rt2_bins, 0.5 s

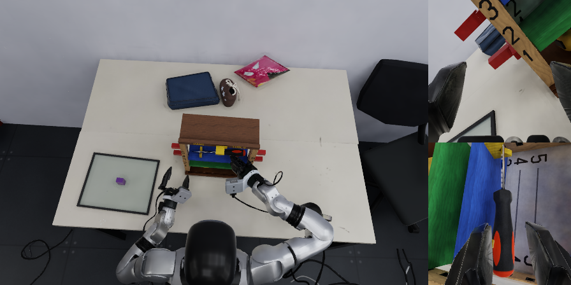R 330 -59 191, 72 60 -34, 34 12 93, 31. L 310 131 96, 98 -18 1, -13 -74 -66, 73. Camera -18 10 1096, 42 -1 -91, 3 -100 2

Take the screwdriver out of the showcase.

0 128 128 128 128 128 128 164 137 147 135 195 124 112 32
